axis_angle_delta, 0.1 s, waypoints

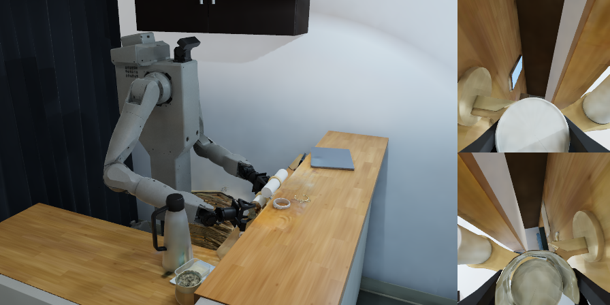R 577 -338 117, 69 71 -12, -19 1 -98, 59. L 592 -110 116, 76 -64 -13, 16 -1 99, 50. Base. Head 0 40. Camera 1034 -1834 960, -33 88 -34, 94 35 0

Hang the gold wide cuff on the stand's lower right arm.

right position: 0.1 0.6 0.0; rotation: -0.82 -0.04 -0.56 0.2; gripper: 5.2
left rotation: 0.14 -0.16 -0.98 0.1; gripper: 4.5
base: 0.0 0.0 0.0
